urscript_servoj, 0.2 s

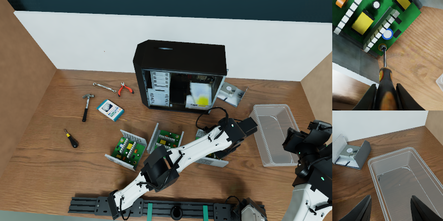R joints -41 55 52 -28 -23 -11, 274 -408 286, 85 -23 -47, -28 -96 -5, 38. L joints -61 132 127 -75 4 -94, 235 -180 140, 4 -18 -98, 56 -81 17, 19. Camera 6 48 870, 50 3 -87, 6 -100 0
servoj([-0.7183, 0.9534, 0.9043, -0.4946, -0.4071, -0.1869]) # right
rq_move(149) # right
servoj([-1.0656, 2.3056, 2.2249, -1.3088, 0.0729, -1.6486]) # left
rq_move(202) # left

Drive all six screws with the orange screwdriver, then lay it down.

rq_move(146) # right
servoj([-1.0682, 2.3119, 2.2206, -1.3074, 0.0723, -1.6429]) # left
rq_move(255) # left
